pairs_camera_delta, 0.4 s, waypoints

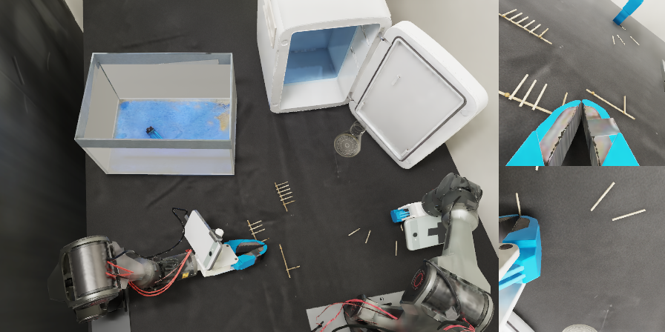R 423 142 977, -2 36 93, -98 16 -8, 2. L 35 222 931, 84 -10 54, 50 53 -69, 0. Camera 968, 1 -36 -93

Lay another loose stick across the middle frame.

R: position x=-21 y=-2 z=-12 rotation rx=-0.6 ry=+1.7 rz=+3.8 grip=-2 | L: position x=+0 y=+0 z=+0 rotation rx=+0.0 ry=+0.1 rz=+0.0
